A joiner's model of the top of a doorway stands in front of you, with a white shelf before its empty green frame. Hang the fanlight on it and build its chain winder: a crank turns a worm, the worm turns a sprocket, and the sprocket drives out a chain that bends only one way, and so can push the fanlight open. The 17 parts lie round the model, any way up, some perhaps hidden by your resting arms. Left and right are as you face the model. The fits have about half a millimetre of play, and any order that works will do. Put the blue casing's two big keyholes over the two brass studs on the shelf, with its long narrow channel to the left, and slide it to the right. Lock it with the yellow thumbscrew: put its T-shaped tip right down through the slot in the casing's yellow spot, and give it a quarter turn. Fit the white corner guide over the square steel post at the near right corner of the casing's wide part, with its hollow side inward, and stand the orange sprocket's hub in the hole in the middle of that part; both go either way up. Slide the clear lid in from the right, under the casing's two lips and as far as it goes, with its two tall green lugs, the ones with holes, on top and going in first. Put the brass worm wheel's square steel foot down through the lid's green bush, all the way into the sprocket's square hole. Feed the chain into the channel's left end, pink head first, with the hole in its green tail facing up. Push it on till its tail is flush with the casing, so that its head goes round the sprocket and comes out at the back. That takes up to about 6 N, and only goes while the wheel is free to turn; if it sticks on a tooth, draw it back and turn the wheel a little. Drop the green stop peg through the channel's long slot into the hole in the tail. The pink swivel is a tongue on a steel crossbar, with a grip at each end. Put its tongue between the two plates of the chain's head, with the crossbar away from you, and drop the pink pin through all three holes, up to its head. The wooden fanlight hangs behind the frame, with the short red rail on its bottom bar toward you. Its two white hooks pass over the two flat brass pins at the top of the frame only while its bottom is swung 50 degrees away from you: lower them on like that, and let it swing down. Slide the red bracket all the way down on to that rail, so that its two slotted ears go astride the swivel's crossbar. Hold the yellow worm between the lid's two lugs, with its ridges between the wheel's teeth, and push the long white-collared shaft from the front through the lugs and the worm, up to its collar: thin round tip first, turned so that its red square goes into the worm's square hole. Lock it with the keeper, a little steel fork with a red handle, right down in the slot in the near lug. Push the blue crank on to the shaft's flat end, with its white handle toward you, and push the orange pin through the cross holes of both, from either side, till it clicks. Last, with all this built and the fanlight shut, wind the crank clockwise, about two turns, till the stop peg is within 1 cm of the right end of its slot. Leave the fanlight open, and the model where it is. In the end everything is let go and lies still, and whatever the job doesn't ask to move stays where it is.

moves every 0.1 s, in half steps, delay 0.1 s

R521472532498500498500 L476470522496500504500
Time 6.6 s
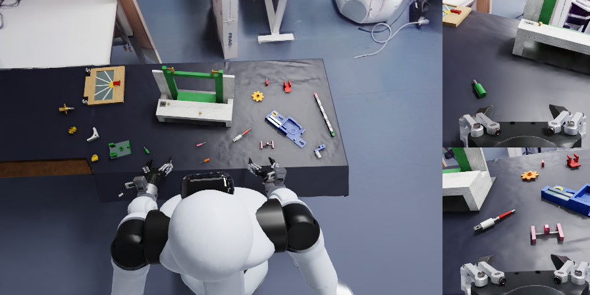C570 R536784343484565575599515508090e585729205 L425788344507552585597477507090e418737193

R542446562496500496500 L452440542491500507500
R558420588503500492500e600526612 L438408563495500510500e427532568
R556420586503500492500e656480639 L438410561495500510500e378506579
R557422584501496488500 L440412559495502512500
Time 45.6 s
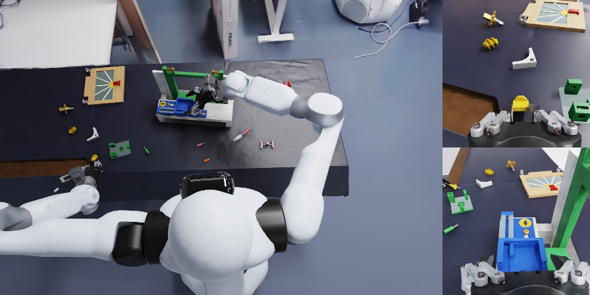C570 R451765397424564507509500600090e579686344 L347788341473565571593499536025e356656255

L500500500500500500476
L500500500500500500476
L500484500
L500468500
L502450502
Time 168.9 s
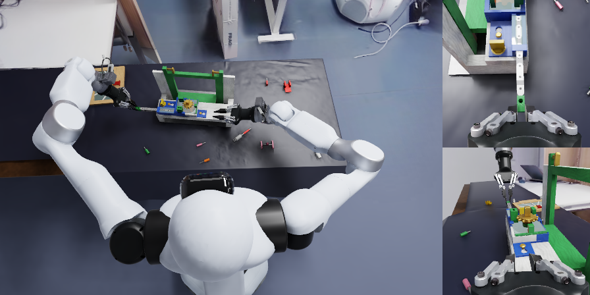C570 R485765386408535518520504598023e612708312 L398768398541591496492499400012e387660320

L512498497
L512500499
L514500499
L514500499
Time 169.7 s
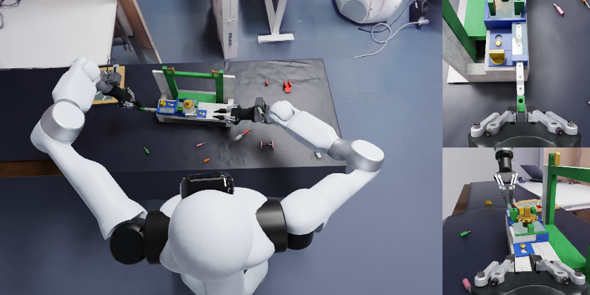C570 R485765386408535518520504598023e612708312 L403769397541591496492499400012e388657320

L514498497
L514498499
L514500499
L516500499
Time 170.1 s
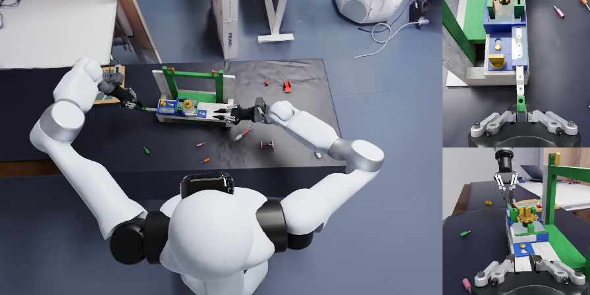C570 R485765386408535518520504598023e612708312 L405768397541591496492499400012e388656320

L514500497
L516498499
L516498499
L516500499
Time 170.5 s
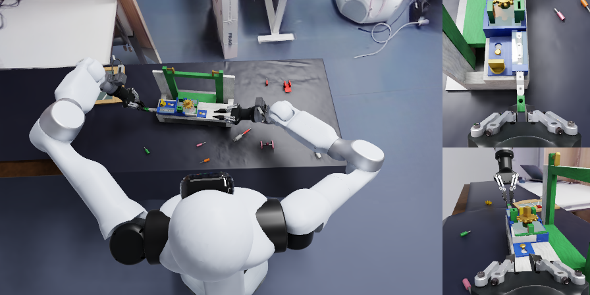C570 R485765386408535518520504598023e612708312 L407768397541591496492499400012e388655320

L514500497
L516500497
L516500497
L516498499
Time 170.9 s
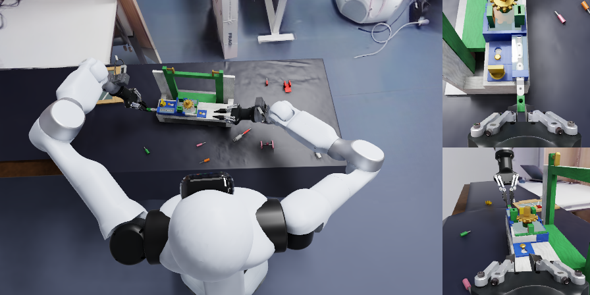C570 R485765386408535518520504598023e612708312 L410769396541591496492499400012e389654320

L516498499
L514498499e496498496
L516500499e496498496
L518500498
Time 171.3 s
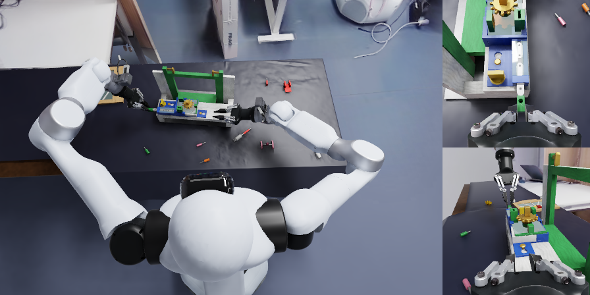C570 R485765386408535518520504598023e612708312 L412768396540592496492499400012e389654320

L518500498
L518498498
L520498498
L518498498
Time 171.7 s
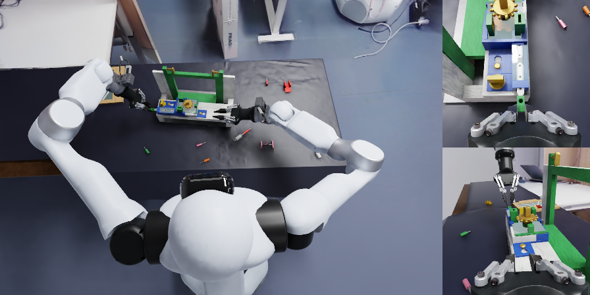C570 R485765386408535518520504598023e612708312 L415769396540591496492499400012e389653320

L518498500
L518498500
L518498498
L510498499
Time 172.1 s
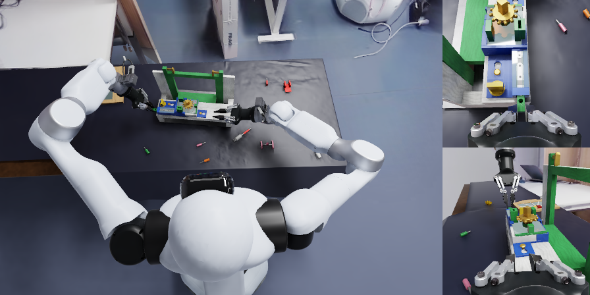C570 R485765386408535518520504598023e612708312 L417769396540591496492499400012e390653320

L506498501
L504498500
L504500500
L504500500
L504498500
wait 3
L502500500500500500514
L502500500500500500510
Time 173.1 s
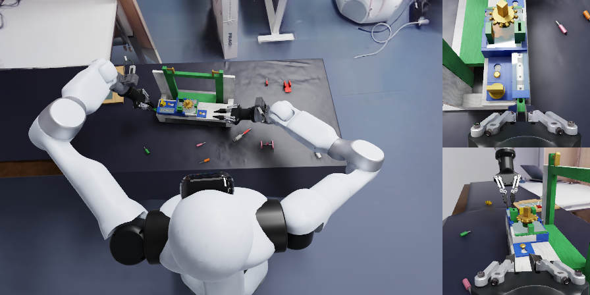C570 R485765386408535518520504598023e612708312 L418768396540591495492499400012e390652320

L500500500500500500508
hold
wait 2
L488502499
L482502500
